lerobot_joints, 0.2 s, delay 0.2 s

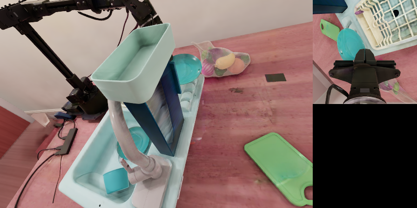R joints 6 1 10 -18 59 -36, 356 -7 187, 37 -23 -90, -66 62 -43, 4. Camera 440 -325 378, -32 62 -72, 94 15 -29
{"j1.pos": 5.6, "j2.pos": 1.2, "j3.pos": 9.7, "j4.pos": -17.7, "j5.pos": 59.4, "j6.pos": -36.0, "grip.pos": 7}

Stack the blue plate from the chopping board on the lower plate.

{"j1.pos": 4.4, "j2.pos": -9.4, "j3.pos": 19.3, "j4.pos": -13.7, "j5.pos": 61.7, "j6.pos": -37.8, "grip.pos": 1}
